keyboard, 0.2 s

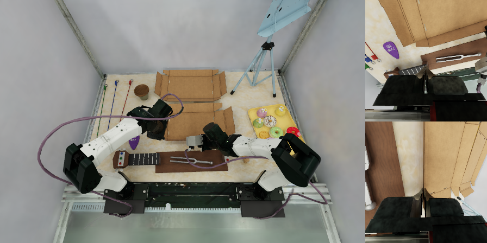R 83 916 412, -45 77 45, -1 -51 86, 3. L -142 816 382, 9 94 32, 96 0 -27, 0. Camera 960, -4 87 50, 100 4 0

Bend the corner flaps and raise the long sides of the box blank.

R> d1 r2 s4 k6 x3
